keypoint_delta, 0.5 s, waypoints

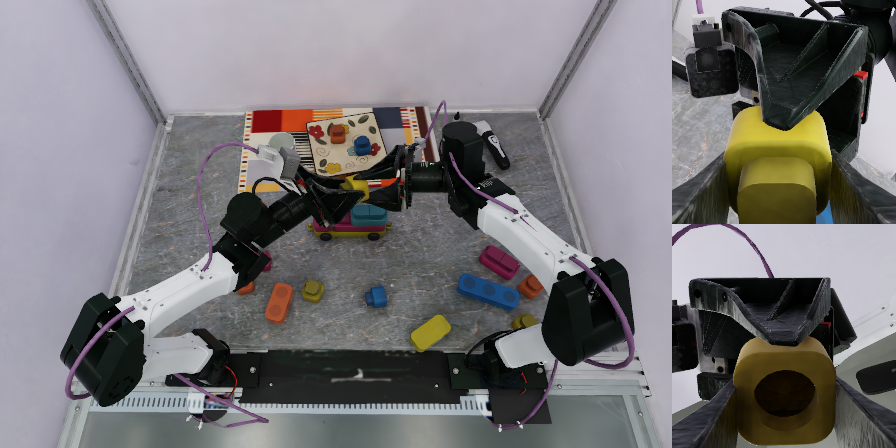R 29 644 441, -97 18 15, 9 89 -45, 41. L 10 637 435, 83 -23 51, 39 -43 -82, 42. Camera 951, -3 87 49, 100 3 0

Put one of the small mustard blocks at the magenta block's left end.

R506498500498477511503525488 L500501500493508514507493486
